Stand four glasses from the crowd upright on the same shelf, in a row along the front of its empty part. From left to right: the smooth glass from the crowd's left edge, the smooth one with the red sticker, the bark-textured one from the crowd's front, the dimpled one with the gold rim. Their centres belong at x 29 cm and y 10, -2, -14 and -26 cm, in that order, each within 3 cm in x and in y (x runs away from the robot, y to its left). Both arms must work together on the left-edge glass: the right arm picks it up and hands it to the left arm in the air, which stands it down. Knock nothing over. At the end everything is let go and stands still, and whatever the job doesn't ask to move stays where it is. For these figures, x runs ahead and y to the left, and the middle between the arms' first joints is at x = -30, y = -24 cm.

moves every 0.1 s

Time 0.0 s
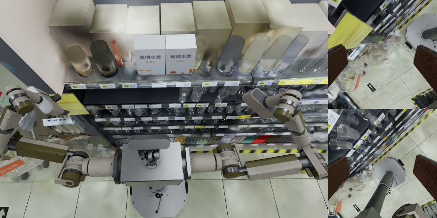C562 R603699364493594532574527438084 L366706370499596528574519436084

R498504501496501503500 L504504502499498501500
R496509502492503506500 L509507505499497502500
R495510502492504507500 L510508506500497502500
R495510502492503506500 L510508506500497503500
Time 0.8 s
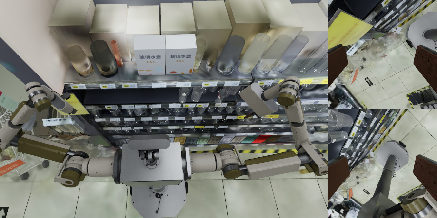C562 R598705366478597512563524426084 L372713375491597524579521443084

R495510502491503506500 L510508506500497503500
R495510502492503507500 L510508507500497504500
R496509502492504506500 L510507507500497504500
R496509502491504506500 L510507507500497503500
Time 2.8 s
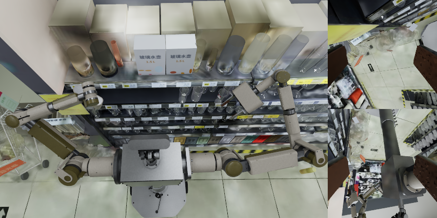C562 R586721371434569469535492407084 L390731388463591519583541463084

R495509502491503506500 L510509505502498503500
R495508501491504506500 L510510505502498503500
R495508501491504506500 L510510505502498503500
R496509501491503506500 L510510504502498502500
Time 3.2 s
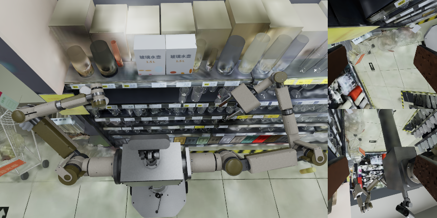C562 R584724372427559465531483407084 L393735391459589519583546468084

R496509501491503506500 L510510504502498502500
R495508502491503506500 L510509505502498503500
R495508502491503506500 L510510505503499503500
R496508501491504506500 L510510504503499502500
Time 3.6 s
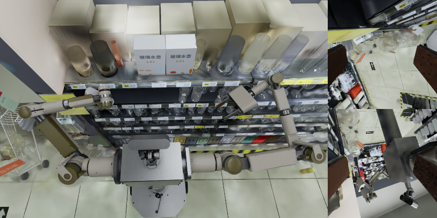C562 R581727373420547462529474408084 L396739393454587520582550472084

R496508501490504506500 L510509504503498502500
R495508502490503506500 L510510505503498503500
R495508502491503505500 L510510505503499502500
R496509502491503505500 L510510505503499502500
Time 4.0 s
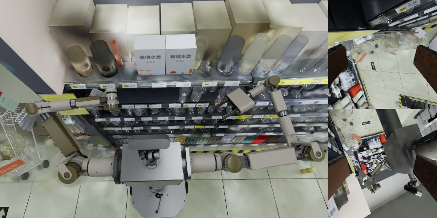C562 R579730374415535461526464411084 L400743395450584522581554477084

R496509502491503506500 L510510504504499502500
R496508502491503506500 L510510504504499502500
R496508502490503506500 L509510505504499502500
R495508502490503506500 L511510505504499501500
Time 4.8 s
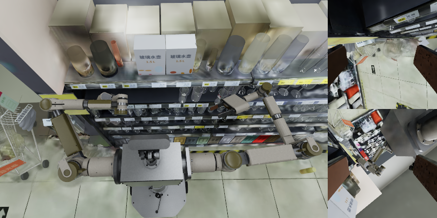C562 R575735377407509463526445421084 L406752399445579528579560488084

R495508503491503506500 L511509505505500500500
R496509502491503506500 L511509506505500500500
R496509502490503505500 L510509505505500500500
R495508503490503505500 L511510505505500500500
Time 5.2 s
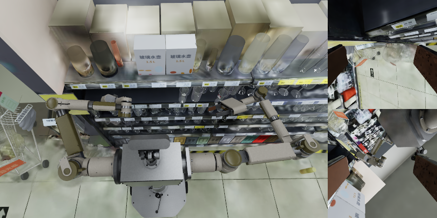C562 R572738379405497468527437427084 L410756402444576533579561494084

R495508503491503506500 L511509506505500500500
R495508503491503506500 L511509506505500499500
R495508503490502506500 L511509506505500499500
R495508503490502506500 L511508506505501499500
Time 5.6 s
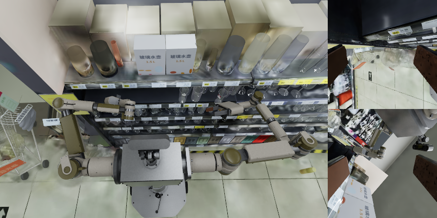C562 R570741381405484473530429436084 L413759405444573538579561499084

R495509503491503505500 L512508505505501499500
R496509503491503505500 L511508505505501499500
R496508503490502506500 L512508506505501498500
R495508504490502506500 L512508506505501498500
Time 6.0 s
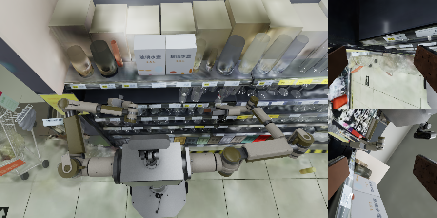C562 R568744383406474480533424445084 L417763408445571544580560503084

R494508504491502506500 L512508506505501498500
R495508503491502506500 L512508506506501497500
R495509503491502506500 L512507505506502497500
R495509504491503506500 L512507506505502498500
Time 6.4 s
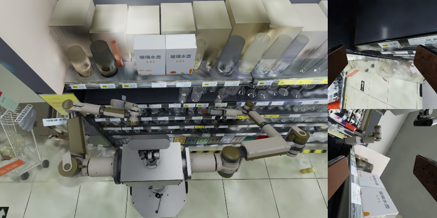C562 R566747385408463488538420453084 L421766411447569550582557507084

R495508504490503506500 L513507506505501497500
R495508504490502506500 L513507505505501497500
R495509503491502507500 L513507506506502497500
R495509504491502507500 L513507506506502496500
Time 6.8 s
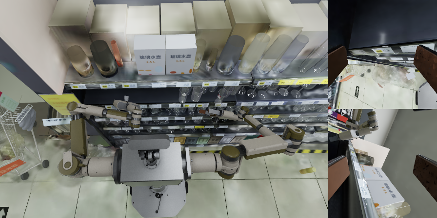C562 R563750387411454497544418463084 L425769414450566556584554512084

R494509504491502506500 L513507505505502496500
R494508504491502506500 L513506505505502496500
R495508504490502507500 L513506505506502496500
R495509504491502507500 L513506505506502496500
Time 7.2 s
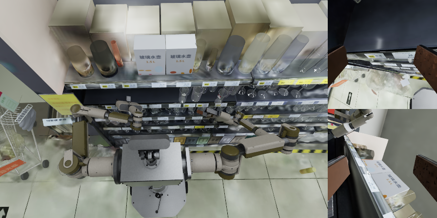C562 R561754390416446507550418472084 L429772417454563562586548514084

R495509504491502506500 L514505506506502495500
R495509504491502506500 L514505506506502494500
R495508504491502507500 L514505506506502495500
R495508504491502507500 L514505506507503495500
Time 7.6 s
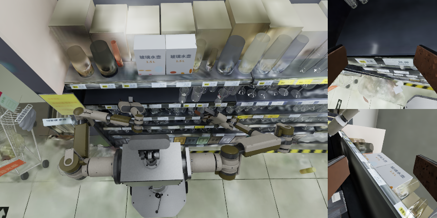C562 R558757392422440517557420481084 L434774420460560569590541517084

R495509505491502507500 L514505505507503494500
R495509505491502507500 L513505505507502494500
R495509504491502507500 L514504506508503493500
R495509504491502507500 L514504507508503493500
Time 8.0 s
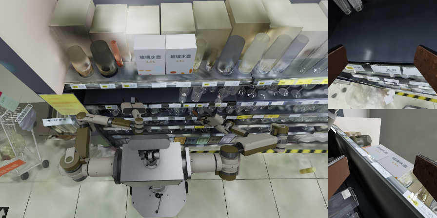C562 R556760395429436528564424490084 L439777423467555577593531518084

R495508504491502507500 L513503507508503493500
R495509505491502507500 L514503506510504492500
R495510505490502508500 L513502507512504492500
R496509504492502506500 L510501506509503493500
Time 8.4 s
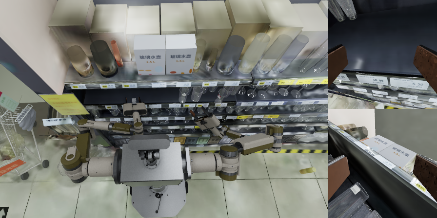C562 R554764397437433539571430497084 L444778427476545586597518517084

R495509504492502507500 L509500505509504493500
R495510506490503508500 L510497507512505492500
R496509504492502506500 L507499505509504494500
R496509503492502507500 L506498504509504494500
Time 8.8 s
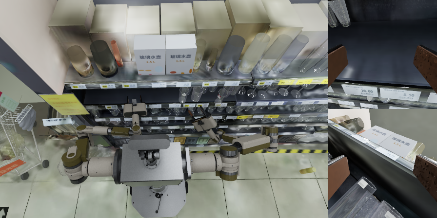C562 R552768400445433550578437503084 L447778430485533593599507513084

R495510505490503508500 L507495504512506493500
R496509504492502506500 L505497502509505495500
R496509504492502507500 L504496502509505495500
R495510505490502508500 L507494502511508493500
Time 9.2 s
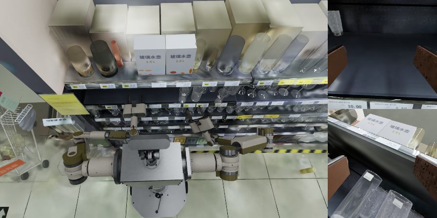C562 R550771402453435561584446507084 L449776432496518598600497505084

R495509504492502507500 L504495501509506495500
R496509504492502507500 L504495499508507496500
R495510505490502508500 L507494498510510494500
R496509504492502506500 L504496499508507495500
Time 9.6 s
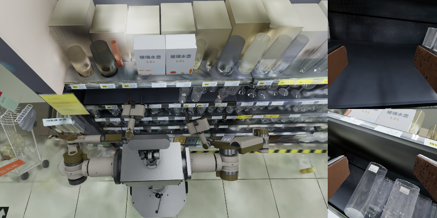C562 R547775405462440570589456511084 L450775432508504600599490493084

R496510504492502507500 L504496498507508496500
R495511505490502508500 L508495496508512495500
R495509504492502506500 L506495496507509497500
R496509504492502507500 L505496495506509498500
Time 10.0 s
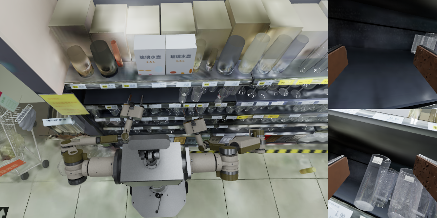C562 R545779407470446578593466513084 L453774431521493597597486478084

R495510505491502508500 L508495493506512496500
R496509504492502507500 L505496495505511497500
R496508503493502506500 L504496495505510499500
R496508503493502506500 L505496494505510499500
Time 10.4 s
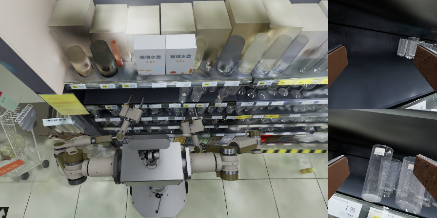C562 R543782409477453585596477513084 L455773428537485592591485461084

R497508503493501506500 L504496495504509499500
R497507503494501505500 L504496496503508499500
R498506502495501504500 L504496496503507500500
R498506502495501504500 L504496496503507501500
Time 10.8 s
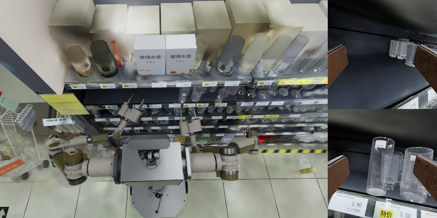C562 R542785411481459589598485513084 L456772427547481586586487451084

R498506502495501504500 L504496496503506501500
R498505501496501503500 L503496497503505501500
R498505501496501503500 L504496496503506500500
R499504501496501503500 L503496496502505500500
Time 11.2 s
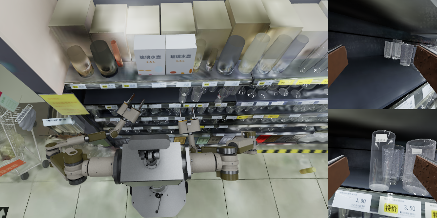C562 R540787412484464592599490513084 L457772426553479582582490444084

R500503501497501502500 L503497497501504501500
R500504501498500502500 L503497498502504501500
R499504500498500502500 L503496498502503501500
R499503500497501502500 L503496497502503501500
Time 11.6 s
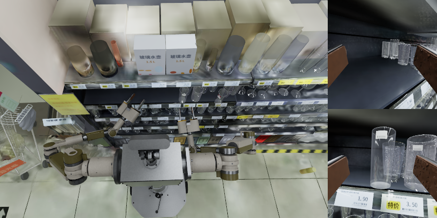C562 R540788412486467593599493512084 L457771426557478579580492440084

R500503500497501502500 L504497497502503501500
R500503500 L503497498502503501500
R500503501498500502500 L503497497501503500500
R500503501498500502500 L503497497501503501500
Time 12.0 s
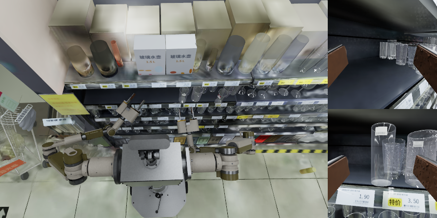C562 R539789413487469594599495512084 L457771425560477576578495437084

R500503500498501501500 L504497497501503501500
R500503500498501502500 L503497498502502501500
R500503500 L503498498502502501500
R500503500498500501500 L504498497501503500500
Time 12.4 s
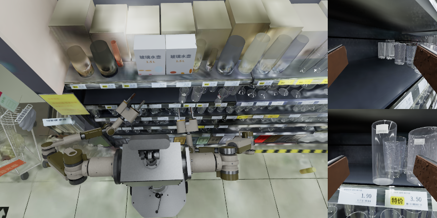C562 R539789413488471595599497512084 L457771425563477574576497435084

R500503500497501502500 L503497497501503501500
R500503500498501502500 L503497498502503501500
R499503500498500501500 L503497498501503500500
R500502500 L503498498
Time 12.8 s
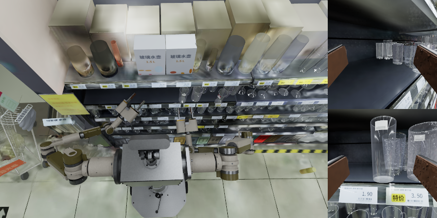C562 R538790414489473596599500511084 L458770425565476572574499433084

R501501499 L503498498
R502501499 L503498498
R502502499 L503498498
L502499499
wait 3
R500500506
R500500511499500500500
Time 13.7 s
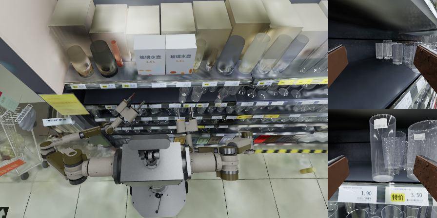C562 R539791415489474596599500511084 L458770425565476572574499432084

R500500513498500500500
R500500513
R500499513499500500500
R500500513498500500500
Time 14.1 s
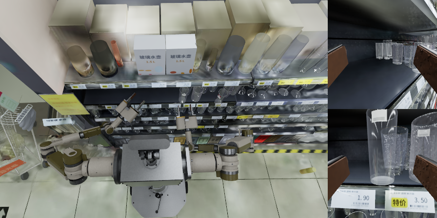C562 R538791421489477597599500511084 L458770425565476572574499432084

R500500513
R499500513498500500500
R499500513
R500499513499500500500
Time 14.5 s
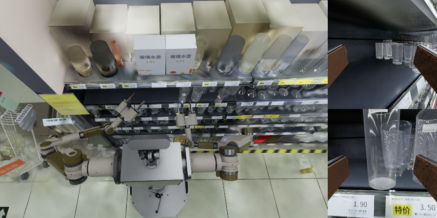C562 R538791426489480597599500511084 L458770425565476572574499432084

R500499513498500500500
R500500513
R500500513
R500499513499500500500
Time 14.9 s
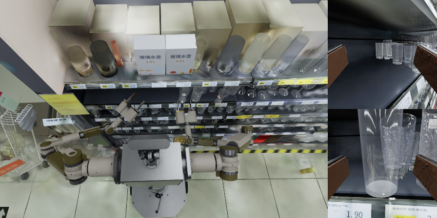C562 R538792432489482598599500511084 L458770425565476572574499432084

R500499512
R499499512
R499500513
R499499513
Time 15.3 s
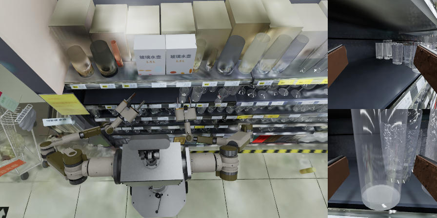C562 R537792437489482598599500511084 L458770425565476572574499432084

R499499513
R499499513
R499499507500500500460
R500499501500500500460
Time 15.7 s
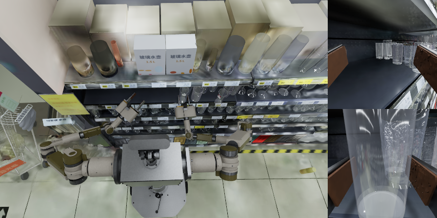C562 R537791441489482598599500511062 L458770425565476572574499432084

R500500500500500500460
R500500500500500500460
R500500500500500500460
R500500500500500500460
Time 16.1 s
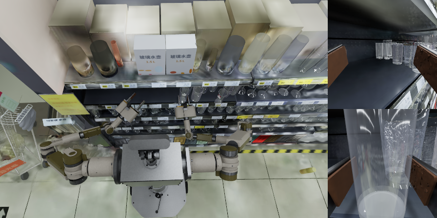C562 R537791441489482598599500511061 L458770425566476572574499432084

R496494499500497500490
R493489497500493500490
R491488496501489500490
R489489495501487500490
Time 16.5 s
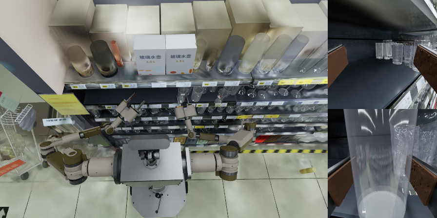C562 R532788440476483596597500524061 L458770425566476572574499432084

R488489494501487500490
R489489495501487499490
R488489495501487499490
R488488494501487500490
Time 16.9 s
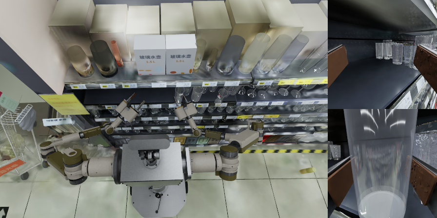C562 R526784436457482588590500544061 L458770425566476572574499432084

R495493497501493500490
R501498501
hold
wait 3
R492499501501497501490
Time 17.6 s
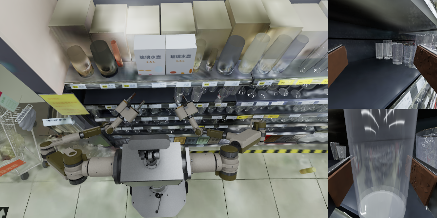C562 R525783436453481586588500548061 L458770425566476572574499432084

R468499502501491502490
R441499504502485503490
R421499504502480503490
R412502504501478500490
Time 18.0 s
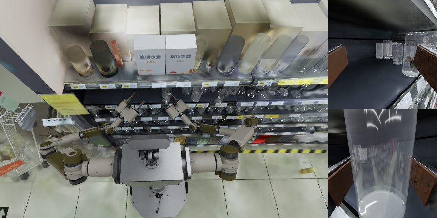C562 R498784437434478572573502568061 L458770425566476572574499432084

R412504502500479498490
R423506503499483497490
R438505502499487496490
R463503501500493497490
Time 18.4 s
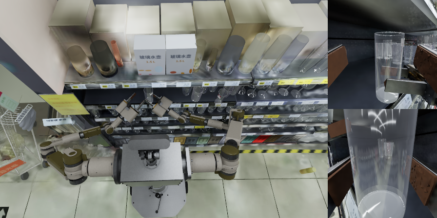C562 R469787436418483555555500583061 L458770425566476572574499432084

R487500501
R497499500
hold
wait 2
L504500502
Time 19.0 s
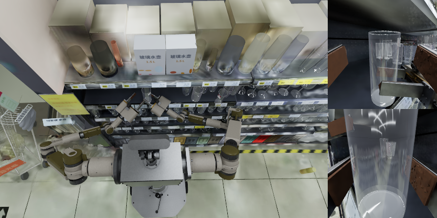C562 R467787436417483554555499584061 L458770425566476572574499432084

L508499505
L510499506
L510499507
L510499507
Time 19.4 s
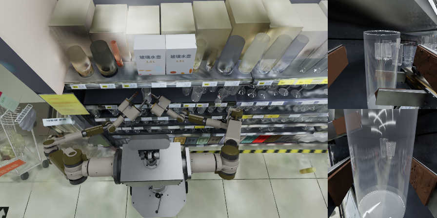C562 R467787436417483554555499584061 L462770427566476572574499432084

L510499506
L510499506
L509500507
L509500508
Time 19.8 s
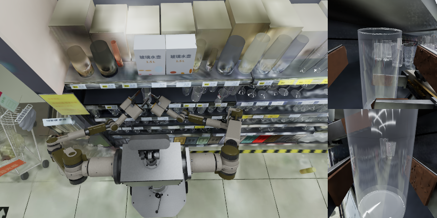C562 R467787436417483554555499584061 L466770431566476572574499432084

L509499508
L509500508
L508500508
L508499508
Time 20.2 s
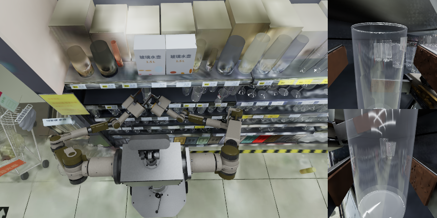C562 R467787436417483554555499584061 L469770434566476572574499432084

L508499508
L505500504
L502500500501500500460
L500500500500500500460
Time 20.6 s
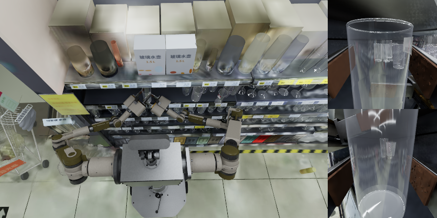C562 R467787436417483554555499584061 L471769436566476572574499432063

L500500500500500500460
L500500500500500501460
L500500500500500500460
L500500500500500500460
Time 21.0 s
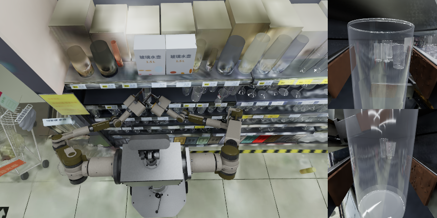C562 R467787437417483554555500584061 L471769436566476572574499432062

R500501500500500500523
R500500500500500500523
R500500499500500500515
hold
